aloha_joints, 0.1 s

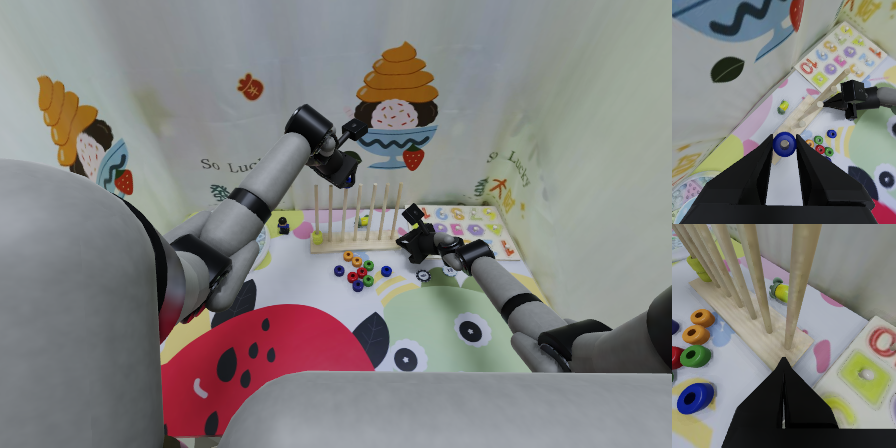R joints -9 13 -11 -67 -7 9 -39, 617 -114 23, 55 58 -60, 73 -69 0, 0. L joints -30 12 -24 -93 -3 68 -39, 641 39 226, 41 -40 -82, -71 -71 0, 28. Torso joints 690. Base. Camera 64 58 674, 69 1 -72, 1 -100 0
[-0.527, 0.202, -0.427, -1.625, -0.049, 1.188, -0.675, 0.31, -0.165, 0.223, -0.195, -1.174, -0.123, 0.160, -0.678, 0.00, 0.690, 0.000, 0.000, 0.000]

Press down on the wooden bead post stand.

[-0.524, 0.200, -0.427, -1.616, -0.052, 1.179, -0.675, 0.00, -0.168, 0.222, -0.198, -1.166, -0.128, 0.165, -0.682, 0.00, 0.690, 0.000, 0.000, 0.000]
